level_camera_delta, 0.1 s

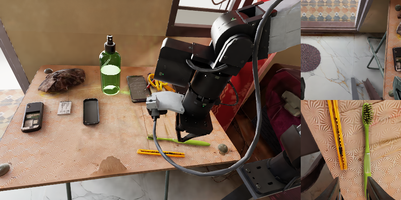R 123 323 241, -4 100 1, 10 0 99, 30. L -488 94 243, -11 89 45, 96 -1 26, 98. Camera 402, 9 68 73, 99 -14 0

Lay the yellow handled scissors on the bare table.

R504494529498527497504
